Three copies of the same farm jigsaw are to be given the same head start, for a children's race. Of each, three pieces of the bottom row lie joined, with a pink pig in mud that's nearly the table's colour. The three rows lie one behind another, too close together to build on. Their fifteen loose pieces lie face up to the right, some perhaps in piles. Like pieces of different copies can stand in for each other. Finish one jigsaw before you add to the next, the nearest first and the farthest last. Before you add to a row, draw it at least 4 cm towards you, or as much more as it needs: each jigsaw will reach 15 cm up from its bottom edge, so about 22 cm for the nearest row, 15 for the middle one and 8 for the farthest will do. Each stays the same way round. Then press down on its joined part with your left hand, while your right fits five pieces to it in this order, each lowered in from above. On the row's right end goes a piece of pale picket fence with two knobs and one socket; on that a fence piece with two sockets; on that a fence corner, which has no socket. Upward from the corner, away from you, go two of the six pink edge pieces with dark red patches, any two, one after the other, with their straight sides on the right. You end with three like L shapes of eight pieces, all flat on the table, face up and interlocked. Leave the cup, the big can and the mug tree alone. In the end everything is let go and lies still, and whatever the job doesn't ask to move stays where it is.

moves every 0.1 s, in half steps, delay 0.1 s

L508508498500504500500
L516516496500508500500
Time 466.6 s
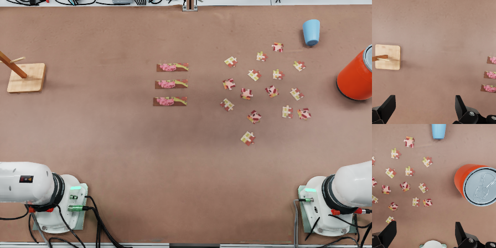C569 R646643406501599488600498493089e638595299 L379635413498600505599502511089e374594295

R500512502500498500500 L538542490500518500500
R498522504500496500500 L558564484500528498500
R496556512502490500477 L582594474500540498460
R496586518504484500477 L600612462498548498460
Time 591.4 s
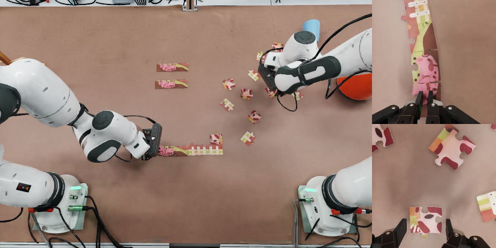C569 R601757393500600500459500591063e630605319 L469759320537593497487502401012e395604314

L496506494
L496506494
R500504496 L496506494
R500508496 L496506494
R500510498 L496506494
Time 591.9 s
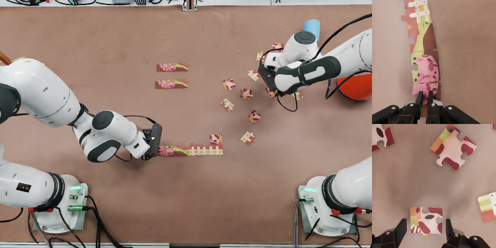C569 R601757392500600500458500591063e630605319 L469759320537593497487502401012e395604314

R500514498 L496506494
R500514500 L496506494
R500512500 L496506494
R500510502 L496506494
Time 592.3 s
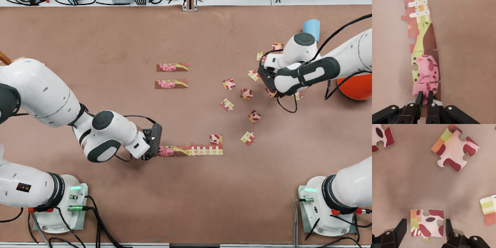C569 R601759392500600500458500591063e630606320 L469759320537593497487502401012e395604314

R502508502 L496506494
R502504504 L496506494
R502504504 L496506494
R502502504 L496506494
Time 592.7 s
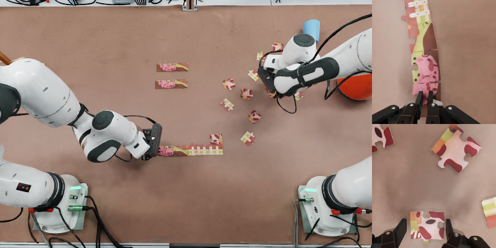C569 R601760392499600500458500591063e629606321 L469759320537593497487502401012e395604314

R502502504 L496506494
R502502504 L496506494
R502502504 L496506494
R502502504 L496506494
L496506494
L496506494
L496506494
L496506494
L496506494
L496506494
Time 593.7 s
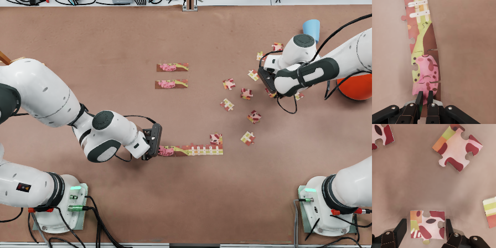C569 R601760392500600500457500590063e629607321 L469759320537593497487502401012e395604314

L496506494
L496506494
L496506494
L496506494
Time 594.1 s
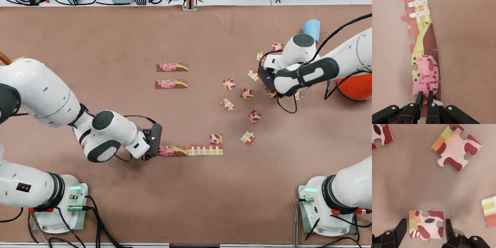C569 R601760392500600500457500590063e629607321 L469759320537593497487502401012e395604314

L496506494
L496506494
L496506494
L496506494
